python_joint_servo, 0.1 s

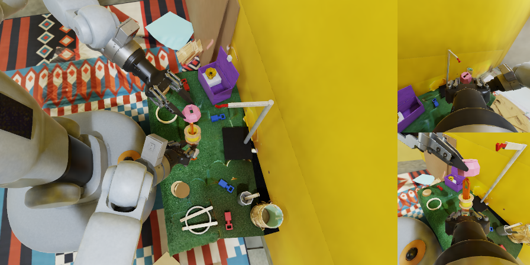R joints -7 35 -55 125 76 -41 30, 442 -31 151, 51 43 -74, 75 -64 15, 28. L joints 34 -27 13 -134 -87 31 -21, 444 20 300, 60 -67 -43, -66 -73 20, 47. Camera 422 -247 848, 7 34 -94, 98 -19 0
right.servo_j([-0.116, 0.616, -0.963, 2.181, 1.328, -0.715, 0.517])
right.gripper.move(0.028)
left.servo_j([0.597, -0.478, 0.223, -2.338, -1.524, 0.534, -0.363])
left.gripper.move(0.047)

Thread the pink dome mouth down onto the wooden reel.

right.gripper.move(0.015)
left.servo_j([0.563, -0.461, 0.274, -2.338, -1.532, 0.503, -0.365])
left.gripper.move(0.037)
